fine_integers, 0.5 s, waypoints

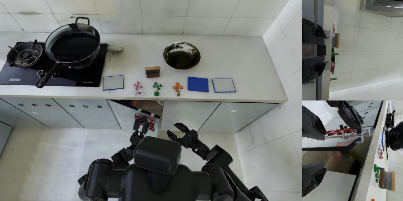R 331 -97 -68, 66 65 -38, 70 -71 0, 50. L 374 87 -48, 82 -29 49, -34 -94 0, 24. Camera -13 26 961, 47 1 -88, 3 -100 0
33138,-9737,-6770,-21375,-8758,-14354,5040,37446,8660,-4838,14309,-2452,24457,2388

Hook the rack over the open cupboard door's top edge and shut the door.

33121,-9741,-6796,-21388,-8763,-14350,5048,40176,7600,-5431,14399,-2385,24612,931
